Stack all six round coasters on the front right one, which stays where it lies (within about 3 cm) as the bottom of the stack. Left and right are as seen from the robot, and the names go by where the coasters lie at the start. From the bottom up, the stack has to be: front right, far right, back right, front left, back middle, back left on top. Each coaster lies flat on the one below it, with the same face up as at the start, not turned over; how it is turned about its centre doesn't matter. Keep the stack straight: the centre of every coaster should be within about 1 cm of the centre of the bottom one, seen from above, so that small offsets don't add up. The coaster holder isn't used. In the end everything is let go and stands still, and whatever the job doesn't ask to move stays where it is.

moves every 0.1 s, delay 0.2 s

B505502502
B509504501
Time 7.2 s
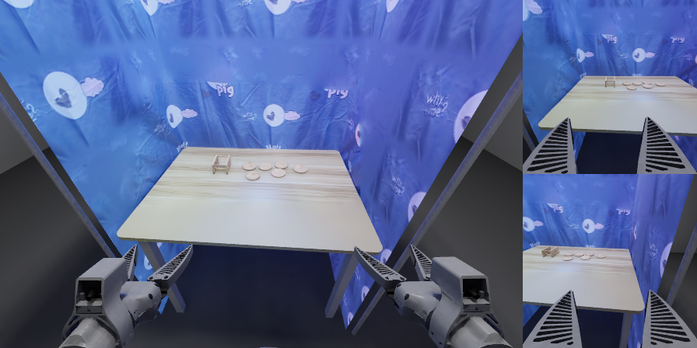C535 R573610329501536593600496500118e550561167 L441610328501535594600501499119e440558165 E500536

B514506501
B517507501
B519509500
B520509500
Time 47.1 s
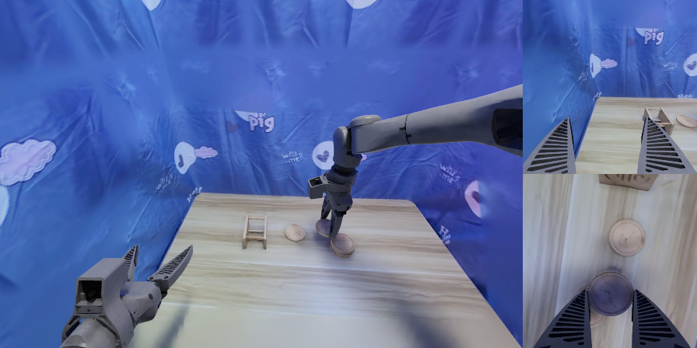C536 R563651375499600500489500599074e604535309 L443612327501535594600501499119e443559164 E500536

R511502491
R511505490
R512505491
R511504493
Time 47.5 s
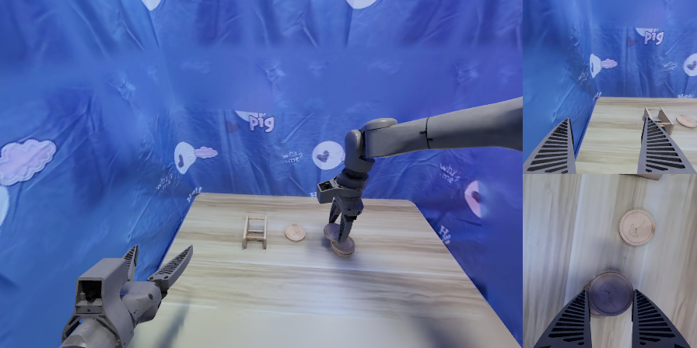C536 R567651371499600500489500599074e610535305 L443612327501535594600501499119e443559164 E500536

R509503495
R508502496
R507501497
R507501497
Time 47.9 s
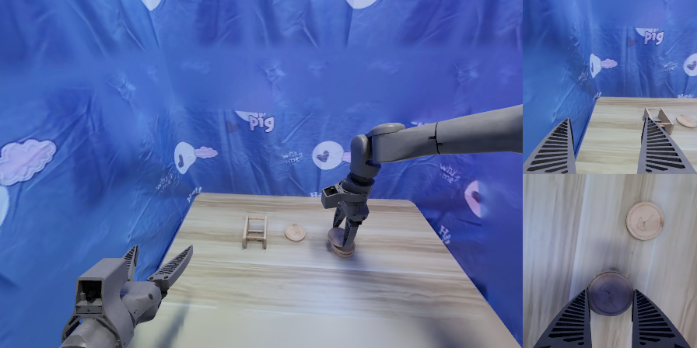C536 R570653368499600500489500599074e613535303 L443612327501535594600501499119e443559164 E500536

R507502497
R507502497
R506501498
R504500500
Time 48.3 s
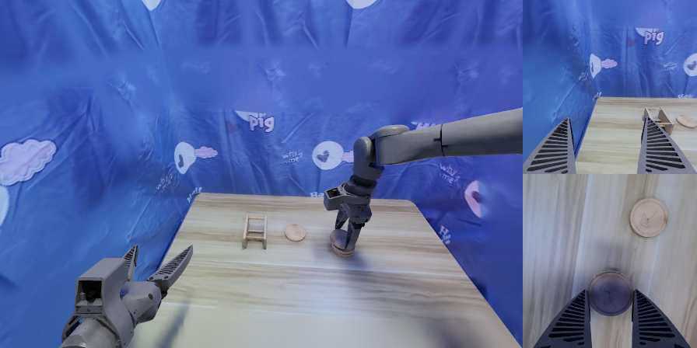C536 R572653367499600500489500599074e614535302 L443612327501535594600501499119e443559164 E500536

R503500501
R503500501
R503500500
R503500500
hold
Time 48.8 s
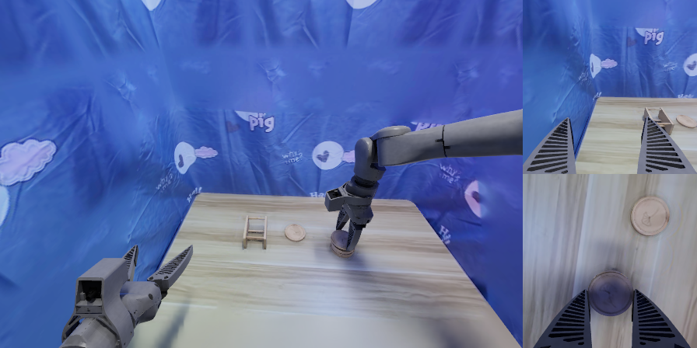C536 R572654367499600500489500599074e615535301 L443612327501535594600501499119e443559164 E500536

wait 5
R500504500
R501508499
R501508498
R500506498
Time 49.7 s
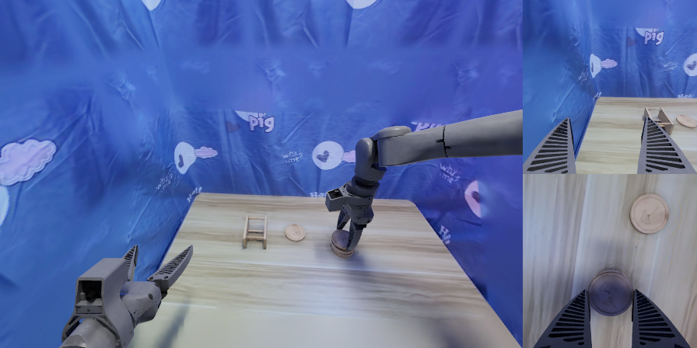C536 R573654367499600501490499599074e615535301 L443612327501535594600501499119e443559164 E500536

R498503499500499501517
R498501498500499501517
R499501498500500500513
R499500499
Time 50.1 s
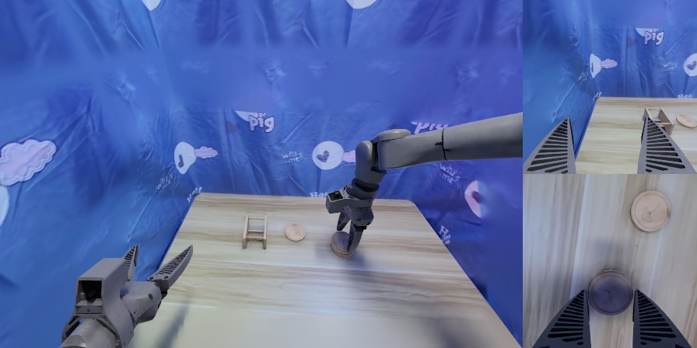C536 R573656367499600501490499599087e615536301 L443612327501535594600501499119e443559164 E500536

R499490499499500500508
R499480499499500500508
R486478506500500500505
R474482511
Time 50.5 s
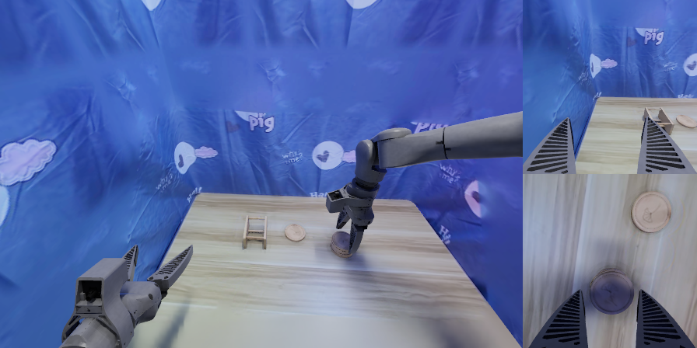C536 R573652367499600500489499599095e614535302 L443612327501535594600501499119e443559164 E500536

R466484514
R478490508
R477498507
R470502510
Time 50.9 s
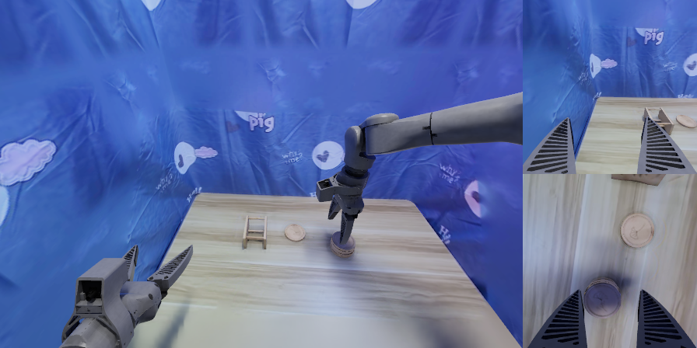C536 R564646371500600501489499599095e608533307 L443612327500535594600501499119e443559164 E500536

R463503512
R474503506
R475507505
R470511508
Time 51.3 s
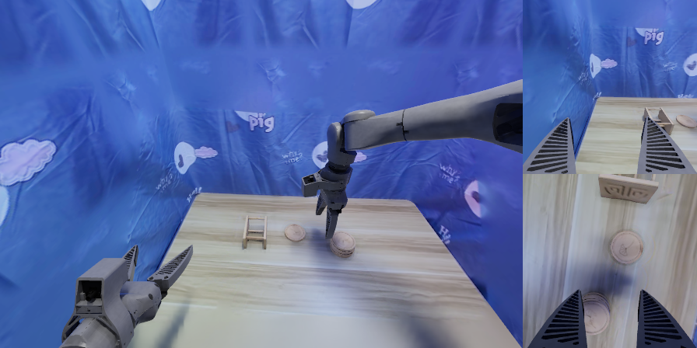C536 R553647376500600501489498599095e600535312 L443612327500535594600501499119e443559164 E500536

R466513509
R475511505
R480511503
R481512502
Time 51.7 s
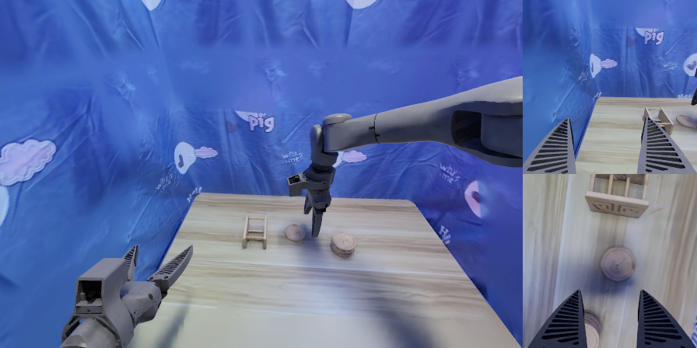C536 R544651381500600502490498599095e591539316 L443612327501535594600501499119e443559164 E500536

R481512501
R484510501
R487508501
R489506500
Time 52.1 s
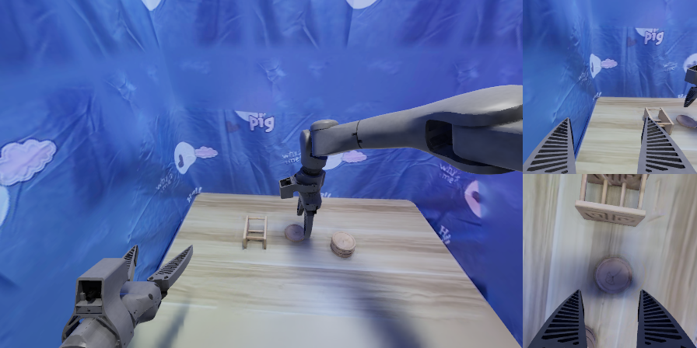C536 R538655383500600501490499599095e584543318 L443612327501535594600501499119e443559164 E500536

R491505500
R492504500
R492504500
R492503500
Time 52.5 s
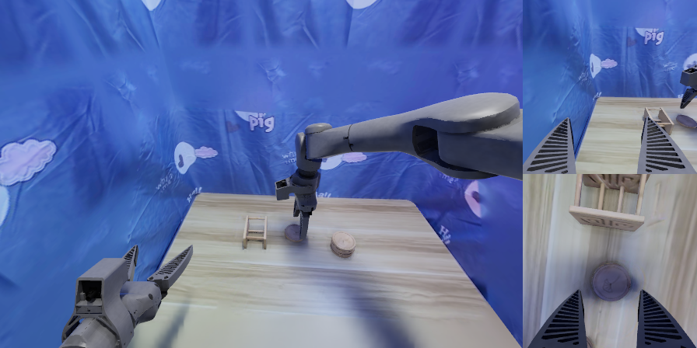C536 R536657383500600501490499599095e581545318 L443612327501535594600501499119e443559164 E500536

R492503499
R493502499
R495501499
R496500499
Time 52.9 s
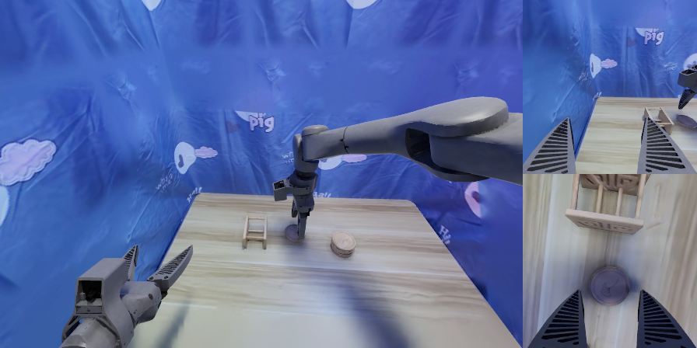C536 R534659384500600501490499599095e579546318 L443612327501535594600501499119e443559164 E500536

R497500498
R497500498
R497500498
R498500499
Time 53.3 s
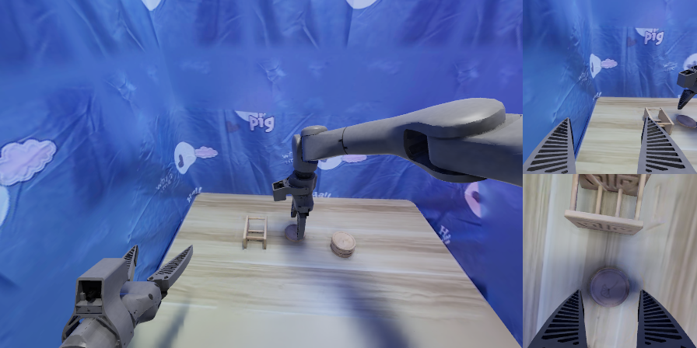C536 R534659384500600501490499599095e579546318 L443612327501535594600501499119e443559164 E500536

hold
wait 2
R499509499
R499519498
R499518499
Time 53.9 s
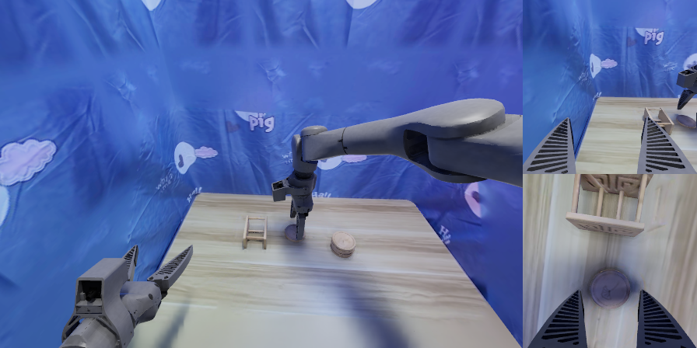C536 R533660383499600500490499599095e578547318 L443612327501535594600501499119e443559164 E500536

R500513500
R500506501
hold
R500500501501500500472
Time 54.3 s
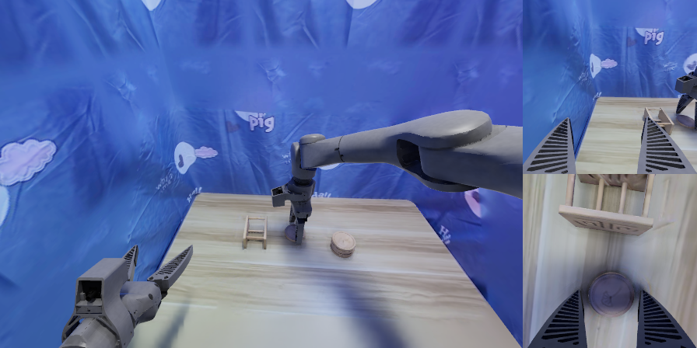C536 R533665383499600500490500599095e577550317 L443612327501535594600501499119e443559164 E500536

R501499501501500500472
R502499501500500500485
R502498502500500500492
R500491500500500500492
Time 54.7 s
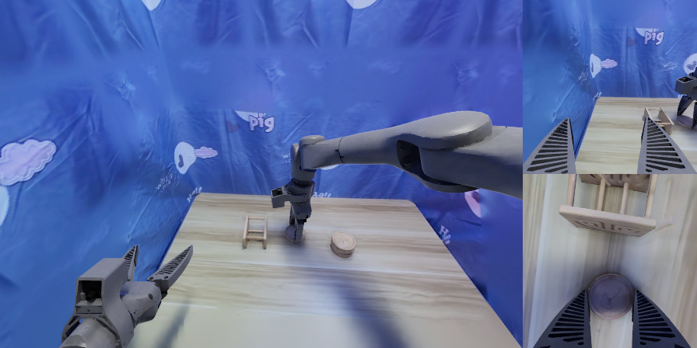C536 R533665383499600501490499599075e577550317 L443612327501535594600501499119e443559164 E500536

R500484500500500500492
R516472494
R531464487
R540471487
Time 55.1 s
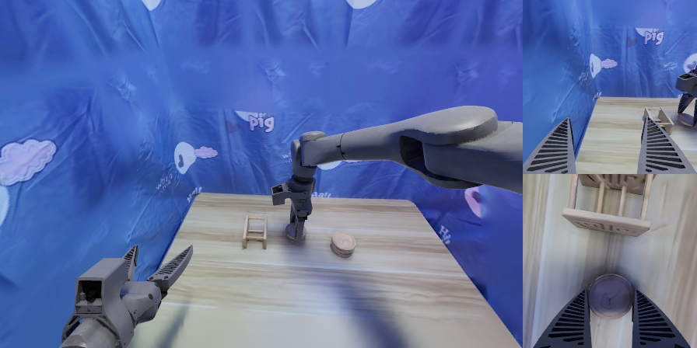C536 R534660382499600500488500599075e582546317 L443612327500535594600501499119e443559164 E500536

R539482489
R537489487
R524493492
R524496493
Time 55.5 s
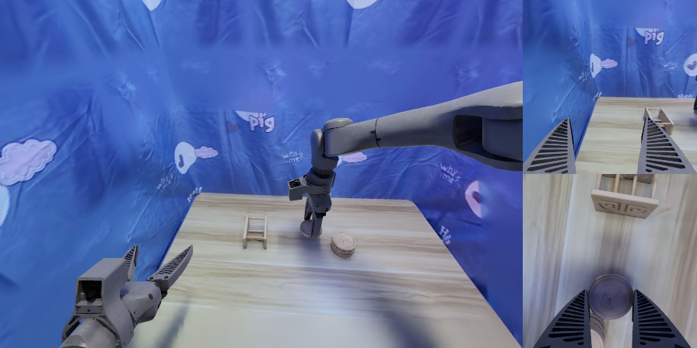C536 R548652376499600500489500599075e596538314 L443612327501535594600501499119e443559164 E500536

R531498489
R534497487
R522497492
R518498494
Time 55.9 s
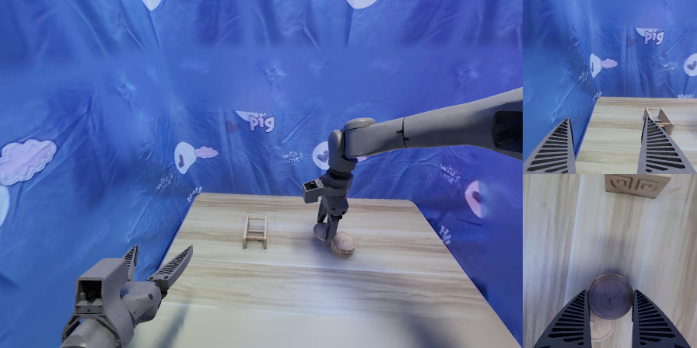C536 R559651372499600500490500599075e605536309 L443612327501535594600501499119e443559164 E500536

R518500493
R517501493e515503488
R513500495e512504489
R510502493
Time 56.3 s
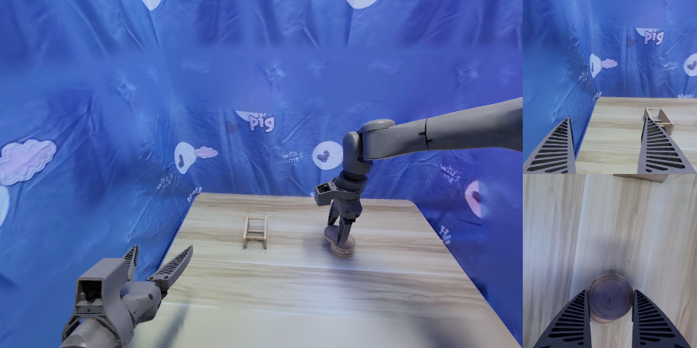C536 R567651370499600501489499599075e611535305 L443612327501535594600501499119e443559164 E500536

R508502494
R506501495
R506501495
R506500496
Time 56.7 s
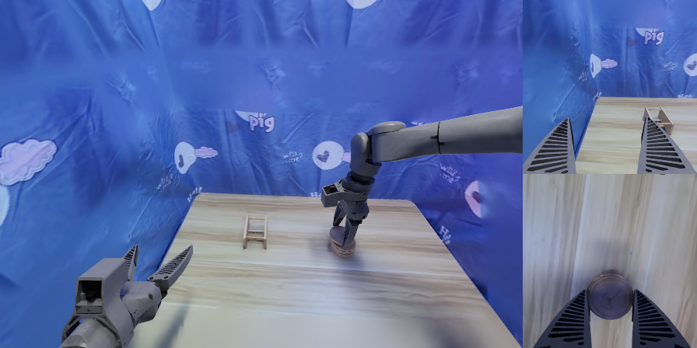C536 R570651368499600501490499599075e614536302 L443612327501535594600501499119e443559164 E500536

R506500496
R506500496
R504500496
R502500497
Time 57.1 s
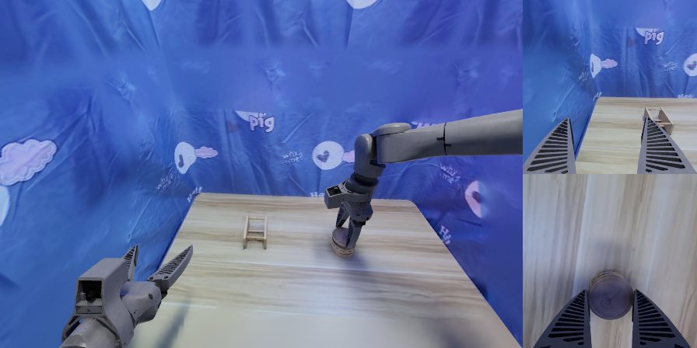C536 R572651367499600501490499599075e615535301 L443612327501535594600501499119e443559164 E500536

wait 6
R499505499
R498510498
R498510498
R499506499
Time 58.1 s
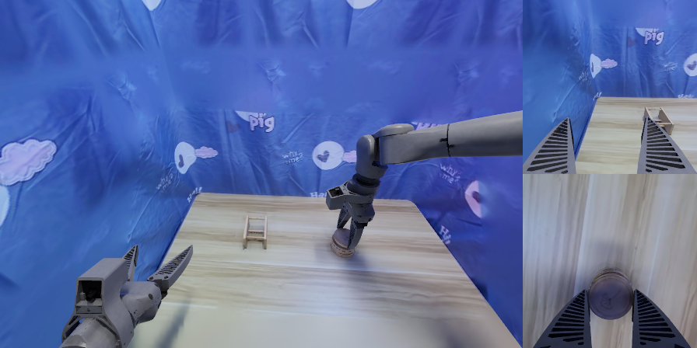C536 R572653366499600501489499599075e616536301 L443612327501535594600501499119e443559164 E500536

R500502500500500500516
R500500500500500500516
R499500500500500500513
hold
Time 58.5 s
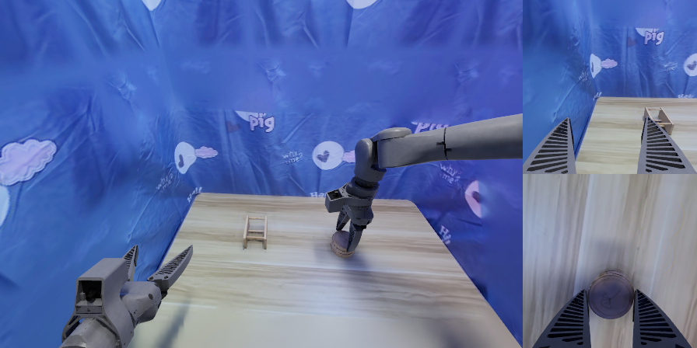C536 R572654366499600501489499599087e615536301 L443612327501535594600501499119e443559164 E500536

R500489500
R500477500
R511465497
R521459492
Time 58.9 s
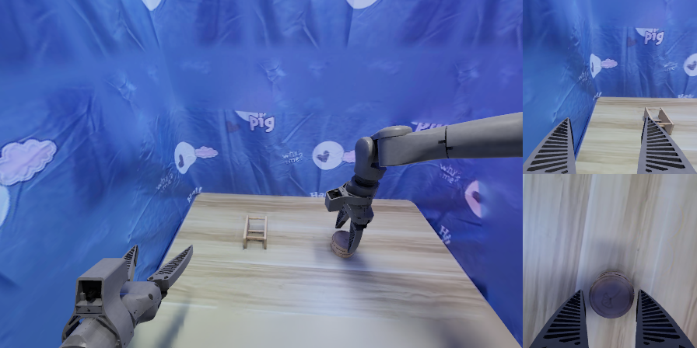C536 R572650366499600500489500599089e617534299 L443612327501535594600501499119e443559164 E500536

R531456489
R535456487
R521473493
R506489500
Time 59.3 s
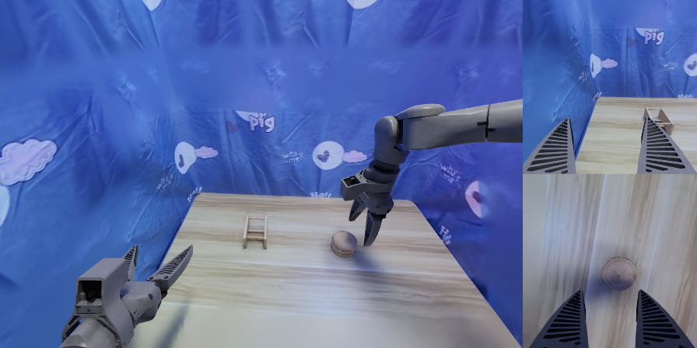C536 R583634360500600499489501599089e623528293 L443612327501535594600501499119e443559164 E500536

hold
hold
hold
hold
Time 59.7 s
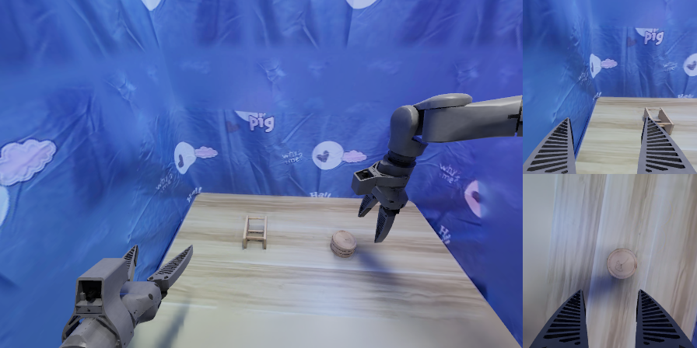C536 R585632360499600501489499599089e626526288 L443612327501535594600501499119e443559164 E500536

hold
hold
hold
hold
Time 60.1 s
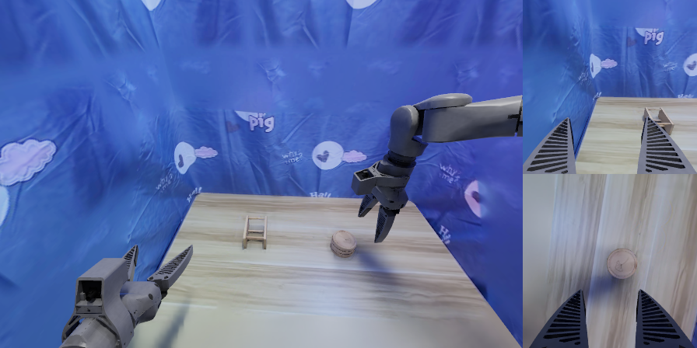C536 R585632360499600501489499599089e626526288 L443612327501535594600501499119e443559164 E500536

hold
hold
hold
hold
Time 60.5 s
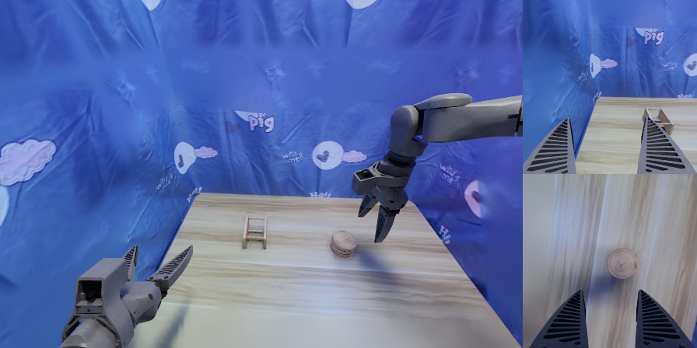C536 R585632360499600501489499599089e626526288 L443612327501535594600501499119e443559164 E500536

hold
hold
hold
hold
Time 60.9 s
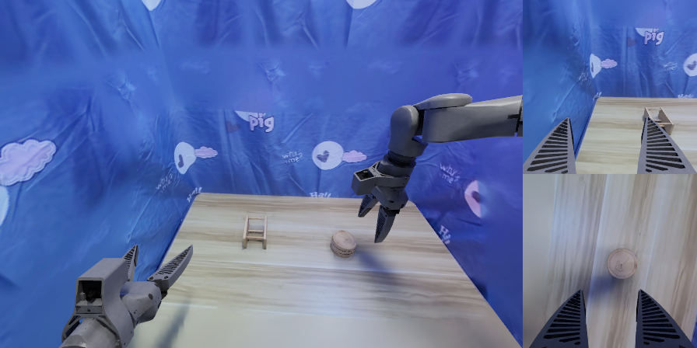C536 R585632360499600501489499599089e626526288 L443612327501535594600501499119e443559164 E500536

done
